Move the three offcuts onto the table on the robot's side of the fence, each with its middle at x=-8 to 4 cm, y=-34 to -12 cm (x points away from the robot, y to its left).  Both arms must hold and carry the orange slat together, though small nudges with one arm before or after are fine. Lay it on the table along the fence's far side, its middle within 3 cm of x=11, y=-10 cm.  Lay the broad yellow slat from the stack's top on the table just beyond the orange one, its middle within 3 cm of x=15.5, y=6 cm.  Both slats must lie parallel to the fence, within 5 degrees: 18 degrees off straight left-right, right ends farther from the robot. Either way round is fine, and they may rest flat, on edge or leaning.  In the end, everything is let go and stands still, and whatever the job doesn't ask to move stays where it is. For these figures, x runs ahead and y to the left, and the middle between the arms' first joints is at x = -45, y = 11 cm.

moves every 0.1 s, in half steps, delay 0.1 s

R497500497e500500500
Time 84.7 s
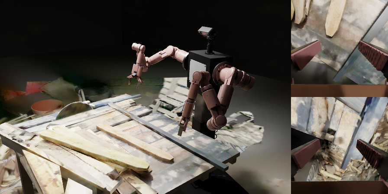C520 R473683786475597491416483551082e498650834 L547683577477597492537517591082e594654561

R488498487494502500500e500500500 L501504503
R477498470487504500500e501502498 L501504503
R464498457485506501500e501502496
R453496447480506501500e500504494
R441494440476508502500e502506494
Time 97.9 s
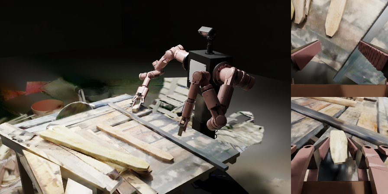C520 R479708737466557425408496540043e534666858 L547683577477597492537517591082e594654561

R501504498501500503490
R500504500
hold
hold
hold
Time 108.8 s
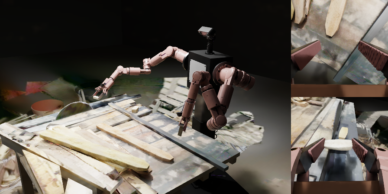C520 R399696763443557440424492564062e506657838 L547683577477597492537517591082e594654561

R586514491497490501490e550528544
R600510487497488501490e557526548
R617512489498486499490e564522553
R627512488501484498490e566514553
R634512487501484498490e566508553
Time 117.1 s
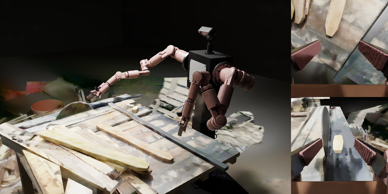C520 R383699755429550450443500582074e501656826 L547683577477597492537517591082e594654561

hold
hold
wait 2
R495508496500500500476
R491516495500500500476
R491520495498502499483
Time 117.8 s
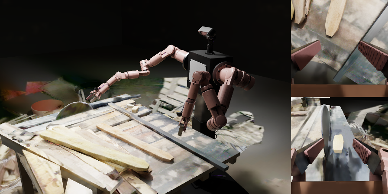C520 R383700755429550450442499582060e501657824 L547683577477597492537517591082e594654561

R496510494
R498510495
R493512495
R493512495
R496510494
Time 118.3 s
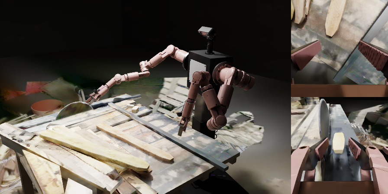C520 R381704753429550450443500582050e501658820 L547683577477597492537517591082e594654561

R495512496
R495510496
R497508497
R497506497
R497506497
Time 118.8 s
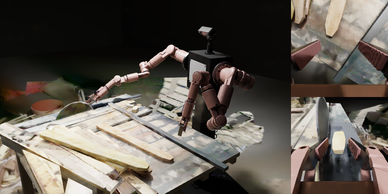C520 R380707752429550450443500582050e500658816 L547683577477597492537517591082e594654561

R497506497
R499504497
R499502497
R498504499
R498504499
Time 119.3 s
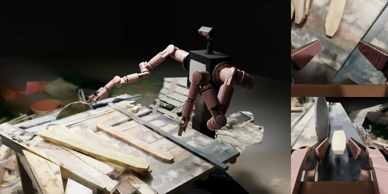C520 R379708752429550450443500582050e500658814 L547683577477597492537517591082e594654561

R496504499
R497504497
R499504497
R499504497
R499504497
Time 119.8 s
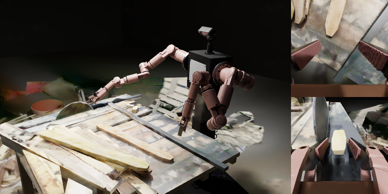C520 R379709751429550450443500582050e500658812 L547683577477597492537517591082e594654561

R498504499
R498504499
R498504499
R499504497
R498502499
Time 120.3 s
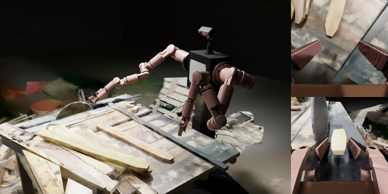C520 R378710751429550450443500582050e500657810 L547683577477597492537517591082e594654561

hold
hold
hold
hold
R501500498500500500460
R500500500500500500460
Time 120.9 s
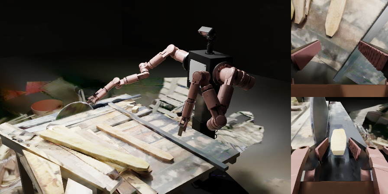C520 R378710751429550450443500582044e499657809 L547683577477597492537517591082e594654561

R500502500500500500462
R500500500500500500463
R500500500500500500463
R500500500500500500463
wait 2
R500480500
R500460500
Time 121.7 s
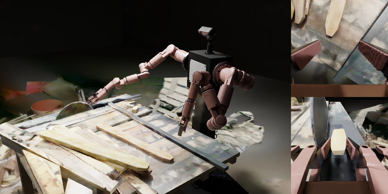C520 R378709751429550450443501582038e499657811 L547683577477597492537517591082e594654561

R516442514
R533434527
R534454529
R527468525
R514486514
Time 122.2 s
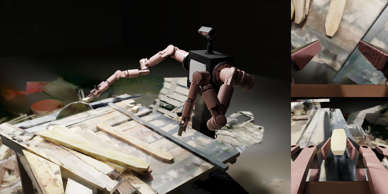C520 R384695755429549450443501582038e500655827 L547683577477597492537517591082e594654561

R502498505
hold
hold
R503502503e501500504
R506504513500502500490e507502511
R510510525501504498490e512506521
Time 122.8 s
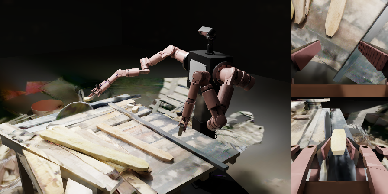C520 R385695756429550450443501582038e501655831 L547683577477597492537517591082e594654561

R517514536501506496490e517508529
R524516545503508499490e522510540
R530518553503510499490e527508548
R535518557503510497490e530506551
R540514561504510499490e535502557
